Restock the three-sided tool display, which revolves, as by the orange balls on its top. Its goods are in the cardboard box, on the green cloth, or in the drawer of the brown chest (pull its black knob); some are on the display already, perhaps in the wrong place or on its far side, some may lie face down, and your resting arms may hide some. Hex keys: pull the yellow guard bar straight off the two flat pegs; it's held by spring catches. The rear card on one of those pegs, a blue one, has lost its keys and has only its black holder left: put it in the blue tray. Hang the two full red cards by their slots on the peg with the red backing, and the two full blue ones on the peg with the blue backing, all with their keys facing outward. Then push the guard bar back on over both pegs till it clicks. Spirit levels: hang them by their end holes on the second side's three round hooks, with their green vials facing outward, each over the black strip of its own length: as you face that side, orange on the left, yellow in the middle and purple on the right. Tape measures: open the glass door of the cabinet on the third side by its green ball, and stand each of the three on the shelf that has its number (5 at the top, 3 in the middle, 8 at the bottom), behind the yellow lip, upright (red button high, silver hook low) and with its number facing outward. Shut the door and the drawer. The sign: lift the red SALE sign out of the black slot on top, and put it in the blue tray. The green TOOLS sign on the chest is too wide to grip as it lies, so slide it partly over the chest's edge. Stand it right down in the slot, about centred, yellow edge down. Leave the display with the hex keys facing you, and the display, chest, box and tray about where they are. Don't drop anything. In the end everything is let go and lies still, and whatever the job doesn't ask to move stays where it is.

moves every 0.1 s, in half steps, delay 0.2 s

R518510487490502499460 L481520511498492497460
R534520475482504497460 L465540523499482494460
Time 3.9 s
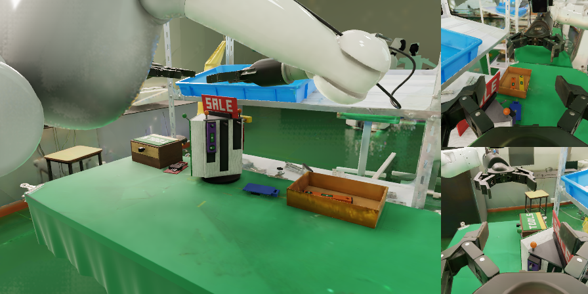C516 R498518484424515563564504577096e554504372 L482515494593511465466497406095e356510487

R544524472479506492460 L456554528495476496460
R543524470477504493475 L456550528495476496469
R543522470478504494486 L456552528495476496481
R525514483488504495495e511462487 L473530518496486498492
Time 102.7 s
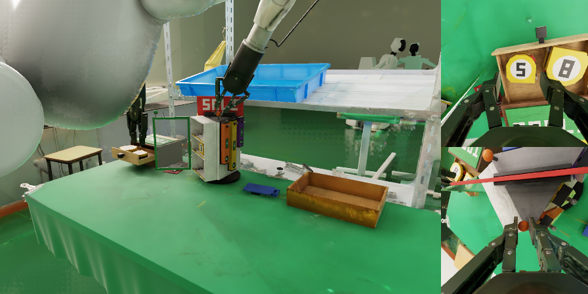C516 R501547494458586530588546492016e555447414 L425581525499600491431506572060e384463512

L494516497501502502500
L495514499e502496499
L496514498
L499512498
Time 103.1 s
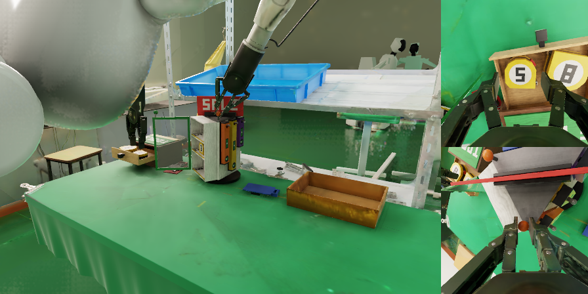C516 R501547494458586530588546492016e555447414 L424585524498600491431505573060e384464512

L499510498
L497506499
hold
hold
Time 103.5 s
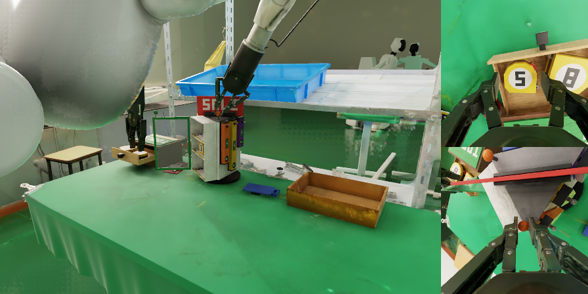C516 R501547494458586530588546492016e555447414 L424586524498600491432505573060e384464512

hold
L498506501
L498510501
L498512501
L497512502
L497510502
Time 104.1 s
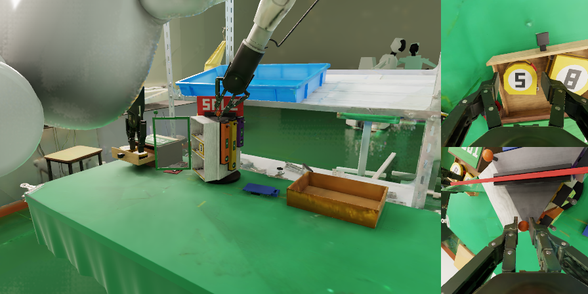C516 R501547494458586530588546492016e555447414 L424588524498600491432505573060e384465512

L498508501
L498508501
L498510501
L498510501
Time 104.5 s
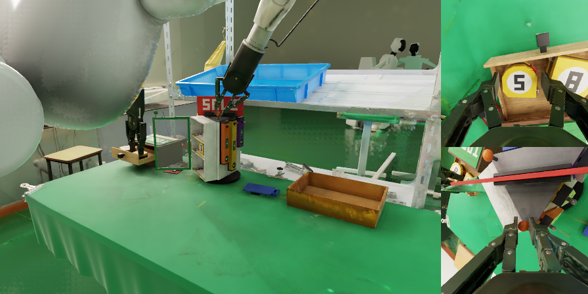C516 R501547494458586530588546492016e555447414 L423590524498600491432505573060e384466512

L499510503
L499512503
L498512501
L500508500
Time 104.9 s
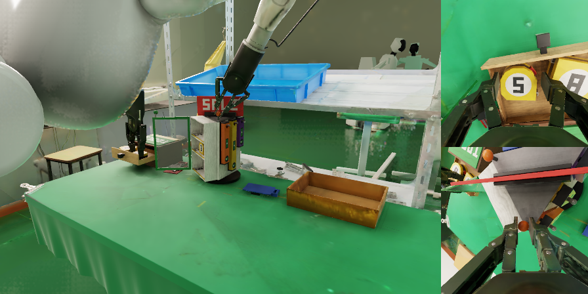C516 R501547494458586530588546492016e555447414 L423592525498600491431505572060e384467513

hold
hold
hold
L500500500500502500479
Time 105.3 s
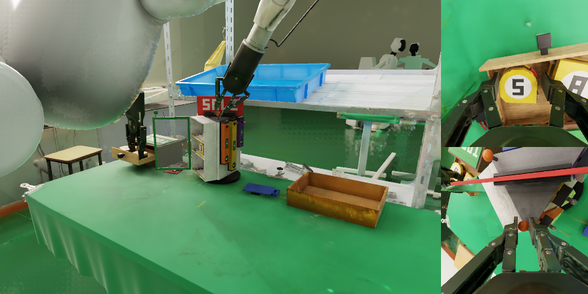C516 R501547494458586530588546492016e555447414 L423593524498600491431505573060e385467513

L500500500500502500479
L498500501500500500486
L498500501500500500488
L500500500500500500488
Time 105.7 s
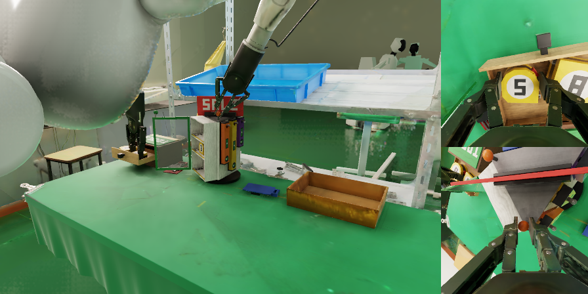C516 R501547494458586530588546492016e555447414 L423593524498600491432505573053e385467513

L500500500500500500488
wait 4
L500490500
L503480501
L511452498498496497490
L516430495497494495490
L516438488493482488490
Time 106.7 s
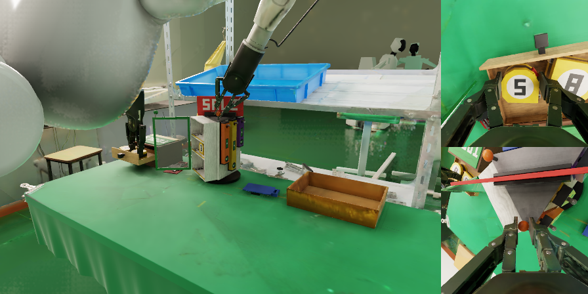C516 R501547494458586530588546492016e555447414 L423589524499600490431506572053e383466512

L514454476489472481490
L506462471486470480490
L512462472486470480490
L513460474486470480490
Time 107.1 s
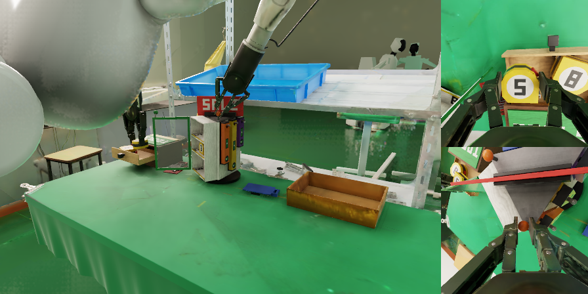C516 R501547494458586530588546492016e555447414 L426578520512598485422519560053e375462509

L512460472485472479490
L512460472485470479490
L513462474485470479490
L513460474483472480490
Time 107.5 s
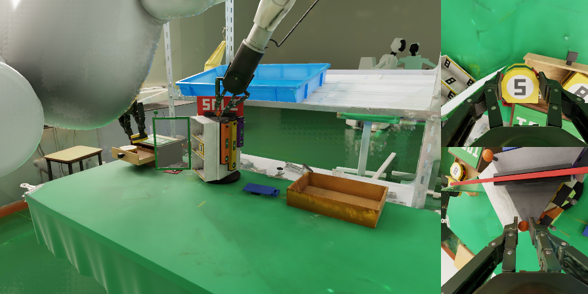C516 R501547494458586530588546492016e555447414 L428571515529593479415536538053e362464504

L512460472483472480490
L513460474483472480490
L513460474482472478490
L514460476482474478490
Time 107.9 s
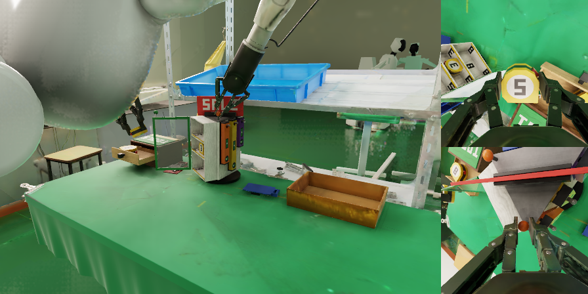C516 R501547494458586530588546492016e555447414 L430563509547585476415551516053e351467496

L510462473481474479490
L512462472481474479490
L511462475481474479490
L512462477480476477490
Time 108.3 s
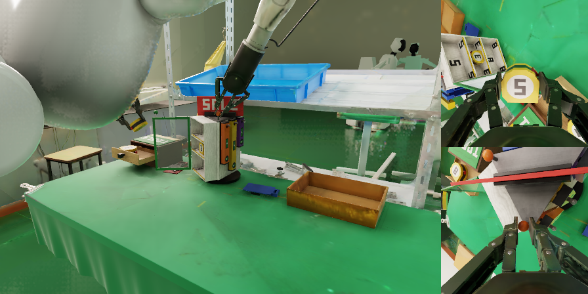C516 R501547494458586530588546492016e555447414 L432556504563573476423564492053e342471487

L511462475478476478490
L512462477478474478490
L512462477478476478490
L512464477475478477490
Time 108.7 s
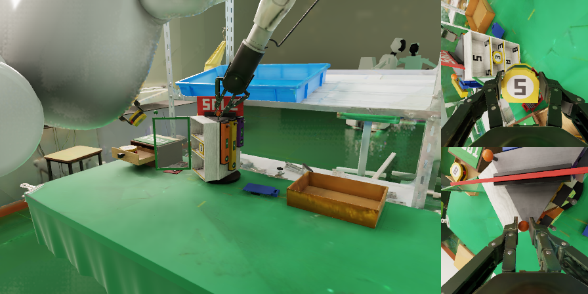C516 R501547494458586530588546492016e555447414 L435548499578559478437572470053e335474478

L516464477477480476490
L521468481475480477490
L526470480474480476490
L532480484474482476490
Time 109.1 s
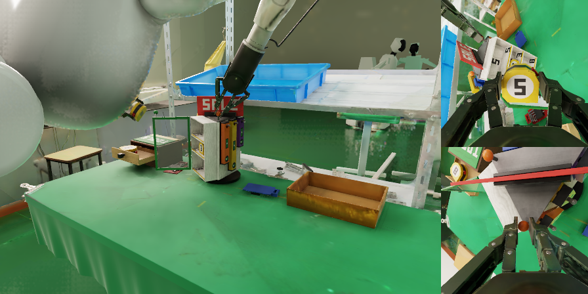C516 R501547494458586530588546492016e555447414 L438541493589542482455574449053e332474472

L539488487472482477490
L544498495472482479490
L545506497470480480490
L545512502468478481490
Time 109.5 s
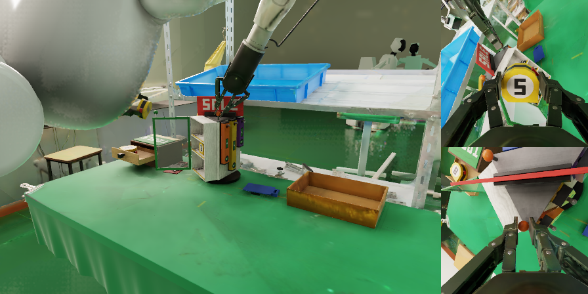C516 R501547494458586530588546492016e555447414 L445539491596524488475569432052e335475477

L543518503467478482490
L542522505469478483490
L541522506469478483490
L542522508471478482490
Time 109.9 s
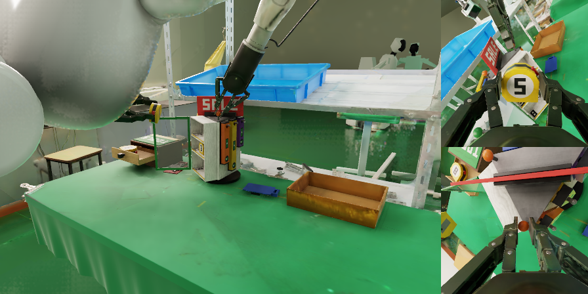C516 R501547494458586530588546492016e555447414 L454544491599510500495556417052e346485490

L542522508471478482490
L541522506472478484490e517582474
L540522509472478484490e510576462
L538526510470478485490
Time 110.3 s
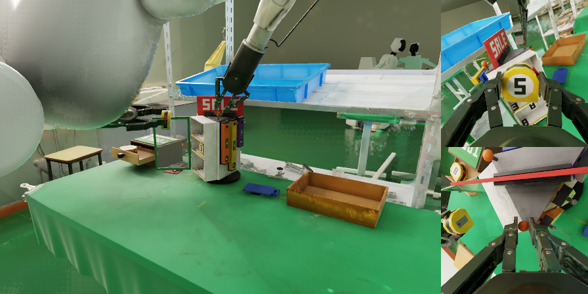C516 R501547494458586530588546492016e555447414 L462548493599500515514538408052e354503490

L540526509471478487490
L537520508473478486490
L533516509477482488490e509554453
L526514505482486490490e499538454
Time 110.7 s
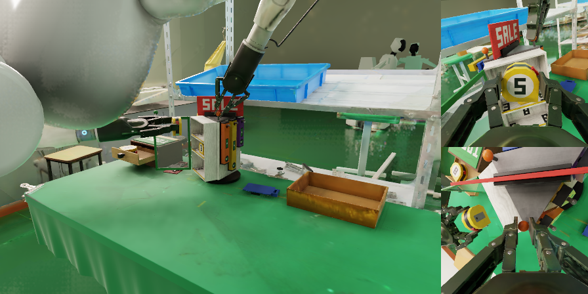C516 R501547494458586530588546492016e555447414 L470554495595495531532516406052e358516483

L519510505489490493490
L519506505494494497490
L517502509495496499490
L516502507494496497490e494508482
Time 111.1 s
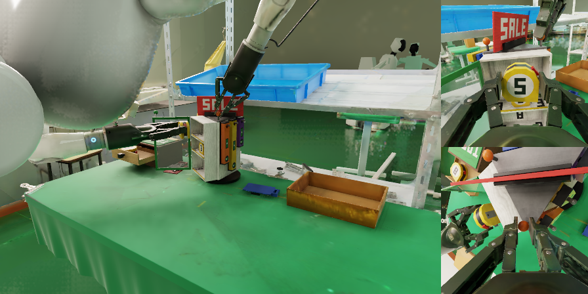C516 R501547494458586530588546492016e555447414 L474557495592494538539506408052e359523477

L514500508495496496490e491510477
L514502504
L514502504496498498490
L507500505
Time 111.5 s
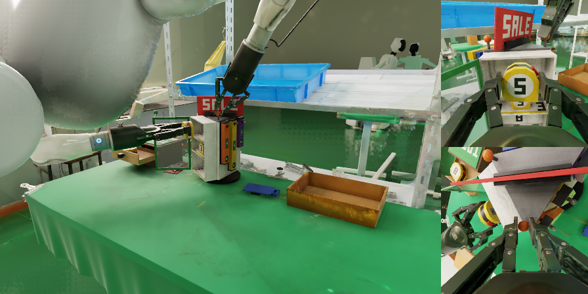C516 R501547494458586530588546492016e555447414 L477558497591494541541502409052e359525474

L503498505
hold
hold
hold
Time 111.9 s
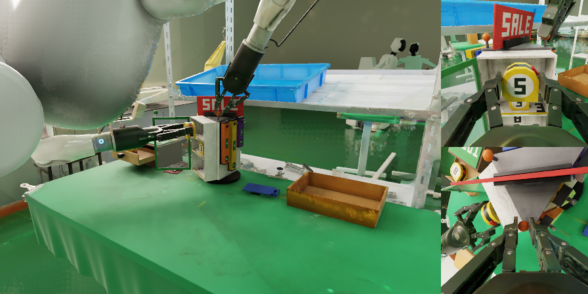C516 R501547494458586530588546492016e555447414 L478558497591494542542501409052e360526474

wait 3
L505500501
L509502504
L513502506501498497490
L514502508e504512486
L518500508e500508488
L520502507
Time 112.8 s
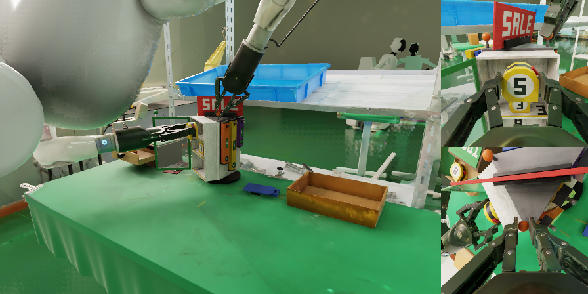C516 R501547494458586530588546492016e555447414 L481558499590492543543500410052e362528473

L522500506
L522498510
L522498510
L521498508
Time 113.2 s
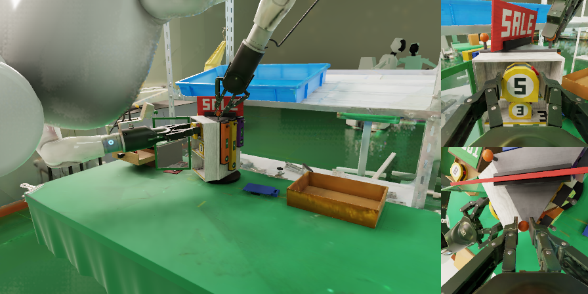C516 R501547494458586530588546492016e555447414 L485558500590493542543500409052e363529473

L515498505
L512500505
L513500506
L513500506
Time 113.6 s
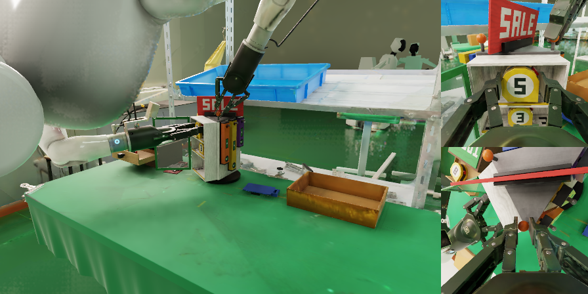C516 R501547494458586530588546492016e555447414 L488558502590493542543500410052e365529474

L507500505
L503506501
L500510500
L500506500
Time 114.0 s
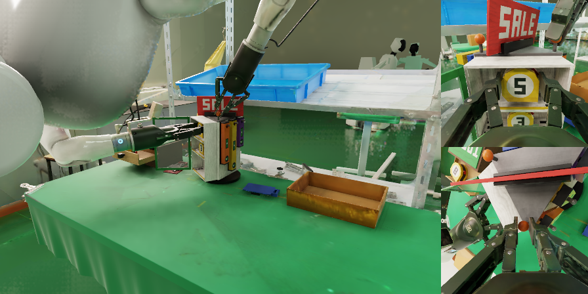C516 R501547494458586530588546492016e555447414 L490559503590493542542500409052e366530474

hold
hold
hold
L499498498500500500514
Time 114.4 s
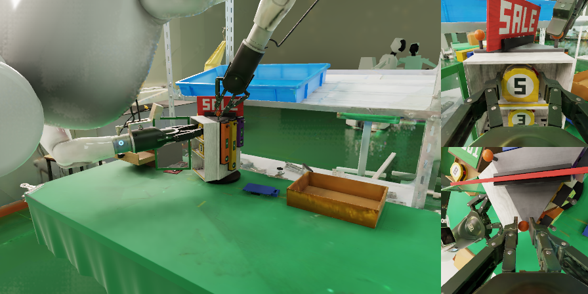C516 R501547494458586530588546492016e555447414 L490560503590493542543500410052e366530474

L499498498500500500510
L499500498500500500507
hold
hold
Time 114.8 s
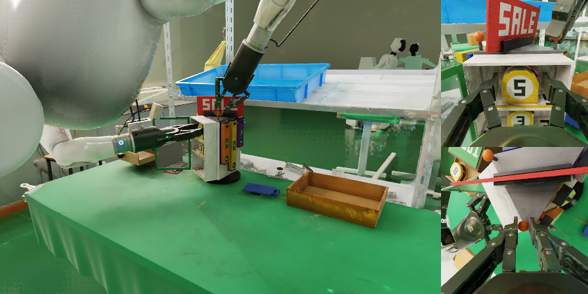C516 R501547494458586530588546492016e555447414 L490559503590492542543500410062e366530474

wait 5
L483500494
L466500485
L449502476
L439502471
L435506473495510503513
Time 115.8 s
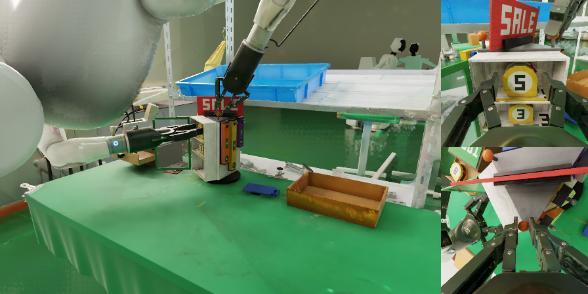C516 R501547494458586530588546492016e555447414 L484559500590492543543500410062e362528473

L437506476489518504513
L436508486488524507508e442430527
L438510485485528511500e445420532
L436514486485528518500
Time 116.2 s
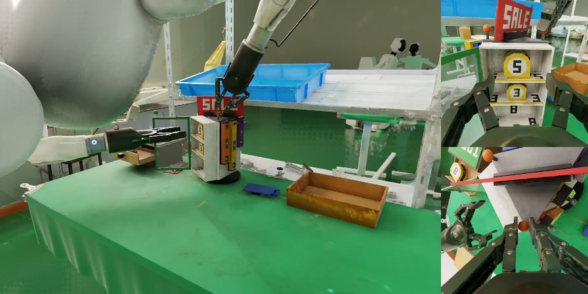C516 R501547494458586530588546492016e555447414 L471560494595497532532492406074e354519475

L441512486483528519500
L442510488483526519500
L442512488484524521500
L445512488484524523500
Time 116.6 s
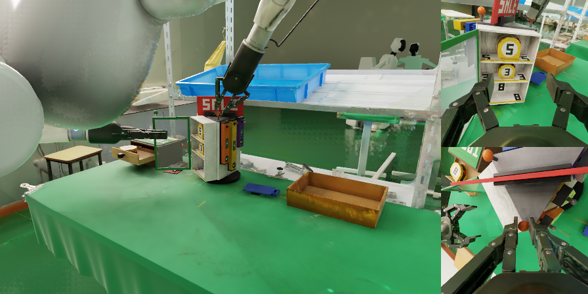C516 R501547494458586530588546492016e555447414 L458563491599512512514481403074e345502482

L445512488485522525500
L444510491487520526500
L446512490488520528500
L448512494488520528500
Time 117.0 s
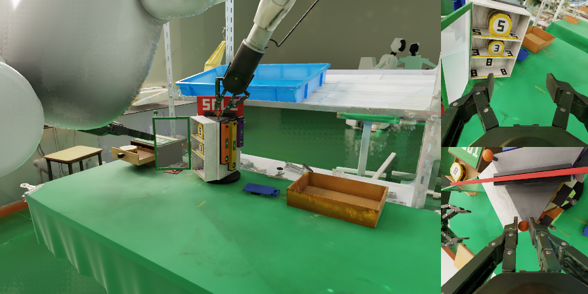C516 R501547494458586530588546492016e555447414 L447565487595529493503467406074e341487484

L446512495489518529500
L447510501492516530500
L447510505493516532500
L451510515493514532500
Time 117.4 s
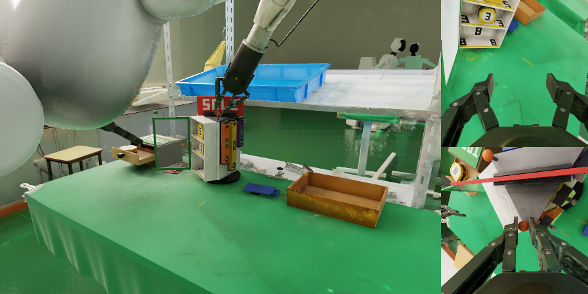C516 R501547494458586530588546492016e555447414 L436568485585548477500456410074e338478483

L453512523494512534500
L461512532497510534500
L467512538500508535500
L474512547501504537500
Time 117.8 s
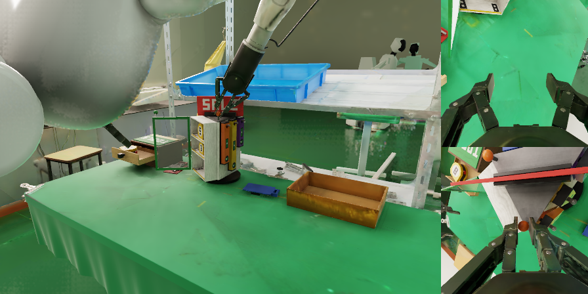C516 R501547494458586530588546492016e555447414 L427570488571563468505450413074e339475484

L481508551502504536500
L486506555504504535500
L487508556505500536500
L489508557505498536500
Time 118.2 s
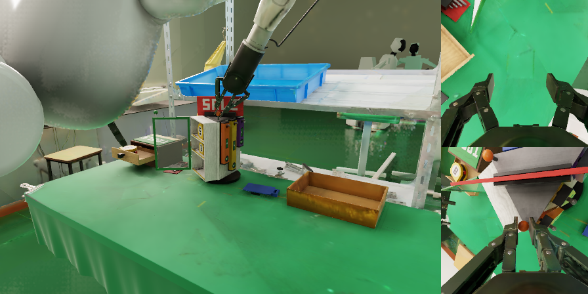C516 R501547494458586530588546492016e555447414 L420573499548581466519453414074e347473493

L490508554507500535500
L491508556510498536500
L489508557511496535500
L489506557513496534500
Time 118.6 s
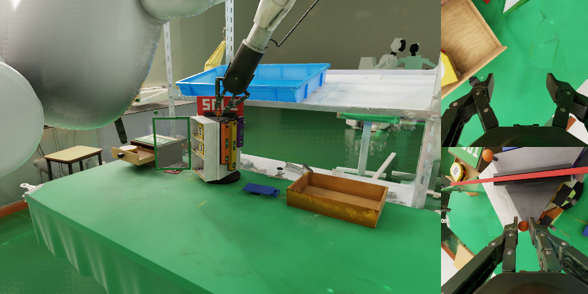C516 R501547494458586530588546492016e555447414 L418575511525592471534464413074e361468503

L489506557516496535500
L490506559517496534500
L490508559518494531500
L491506556519494528500
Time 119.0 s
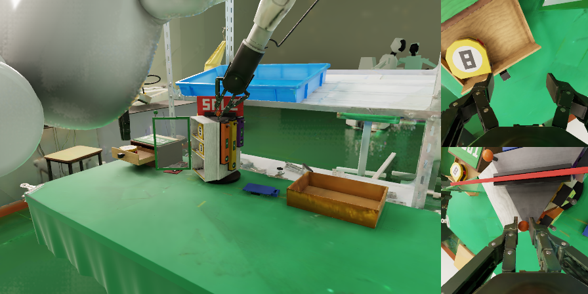C516 R501547494458586530588546492016e555447414 L415577522502598481545482412074e377462510

L492504546516496523500e570472508
L496502537515498517500e560474504
L501500522508498509500
L501500518507500508500
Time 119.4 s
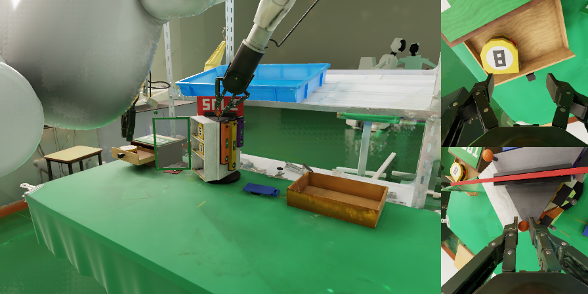C516 R501547494458586530588546492016e555447414 L413578531485599492551501414074e390459512

L497502518508496509500
L497502518508498509500
L498502517507498508500
L498502517506500506500e527486498
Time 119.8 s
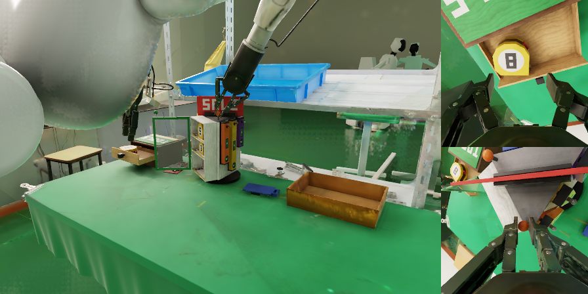C516 R501547494458586530588546492016e555447414 L412578535479598497552508415074e396457513

L498502517507500508500e529484497
L501500518509498507500
L503500512
L500500504
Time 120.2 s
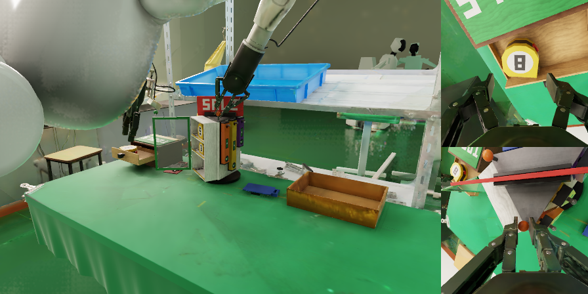C516 R501547494458586530588546492016e555447414 L412579538475597501553515416074e401456512

hold
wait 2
L502506503
L504512502
L504514502497500499500
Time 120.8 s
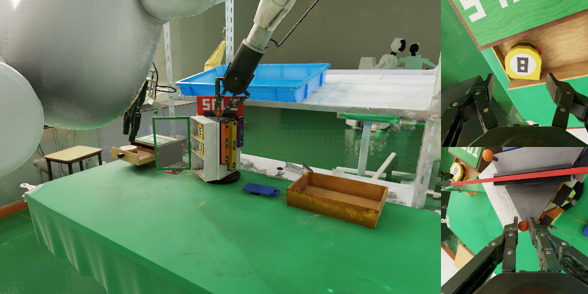C516 R501547494458586530588546492016e555447414 L412579539474597502553516416074e402456513

L502514503
L503514501
L504510500
L505510501
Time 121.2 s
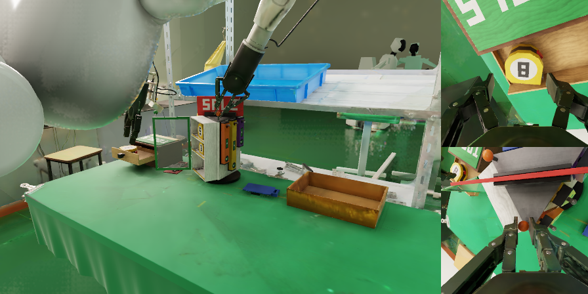C516 R501547494458586530588546492016e555447414 L412582539474597501553515416074e403458513

L505512501499498498500
L505514501
L505514501
L505514501497500499500
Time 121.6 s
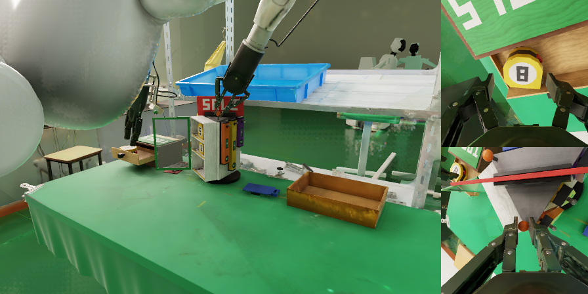C516 R501547494458586530588546492016e555447414 L412584540475597500553514417074e404460513

L505512501
L503512498
L502512496
L503512498
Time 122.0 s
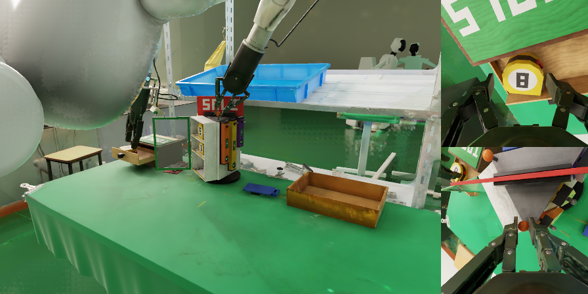C516 R501547494458586530588546492016e555447414 L413588540475597499553513416074e405463513

L502512499
L502514499
L502510499
L502508499
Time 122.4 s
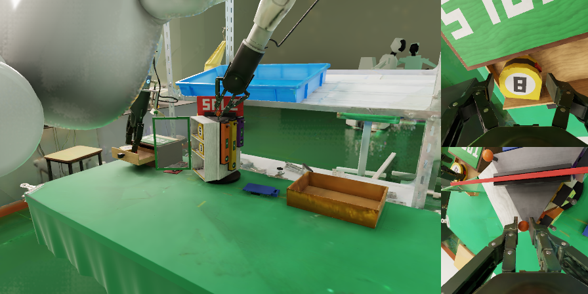C516 R501547494458586530588546492016e555447414 L413590539475597499553513416074e405464514

L503512501
L502508499
hold
hold
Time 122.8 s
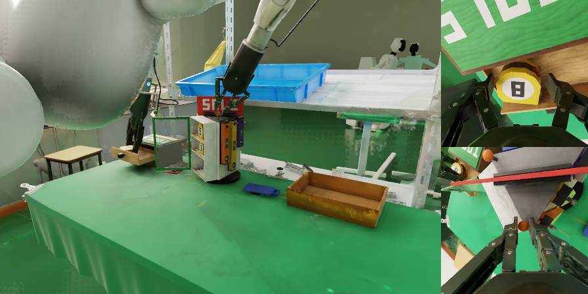C516 R501547494458586530588546492016e555447414 L414592539475597499554513417074e406465514

hold
L501500502500500500475
L501500502500500500475
L500500500500500500484
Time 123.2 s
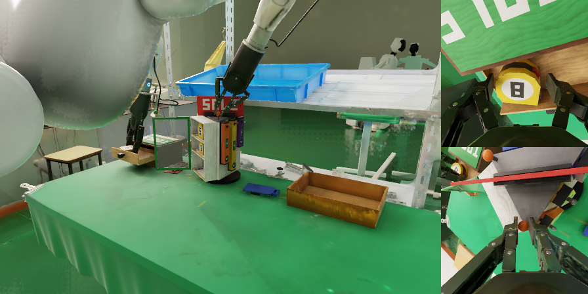C516 R501547494458586530588546492016e555447414 L414592539475597499553513416066e406465514

L501500497500500500487
L501500497500500500487
L502500499500500500487
hold
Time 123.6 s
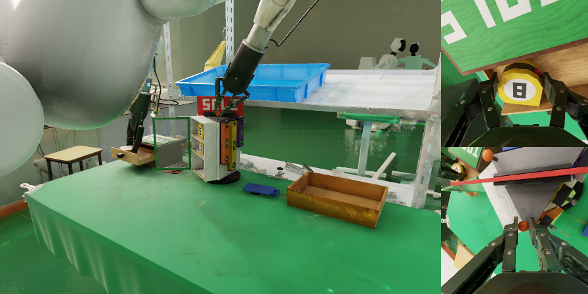C516 R501547494458586530588546492016e555447414 L413592539475597499553513417063e406465514

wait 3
L501490502
L502480503
L503452505498502497490
L508428502496502493490
L510430482490502483490
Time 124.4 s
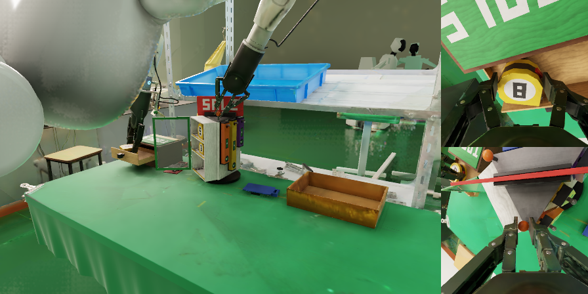C516 R501547494458586530588546492016e555447414 L415588539476597498552512416063e404463513

L513442462482506473490
L509448456482504469490
L512448458484502468490
L512450458485504467490
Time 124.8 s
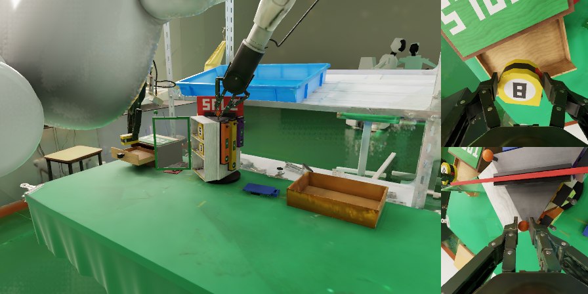C516 R501547494458586530588546492016e555447414 L418575533493599489549494413063e392456512

L512450458487504466490e416486475
L512450458491504466490e413488470
L513452460491502466490
L514452461492504463490
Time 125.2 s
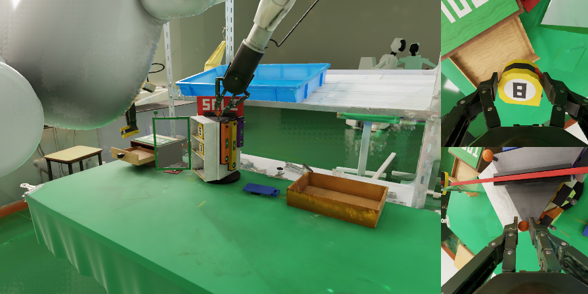C516 R501547494458586530588546492016e555447414 L421564524516597480541475412063e374455508

L513452460494502462490
L513452460495500464490
L513452460495500464490e430520455
L513452460497502463490e433522453
